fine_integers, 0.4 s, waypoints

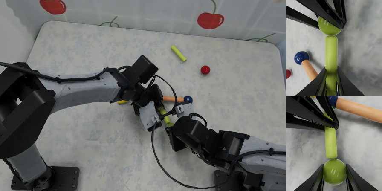R 161 -86 36, 47 40 -79, 39 -90 -22, 34. L 228 -47 38, -7 -60 -80, -35 76 -55, 16. Camera -11 2 696, 40 2 -92, 2 -100 -1
16110,-8571,3627,-26551,-4486,-8019,3445,22802,-4744,3844,4618,-27798,9134,1595

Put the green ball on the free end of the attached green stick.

16174,-8430,3702,-26454,-4447,-8089,0,22818,-4647,3798,4671,-27700,9185,0
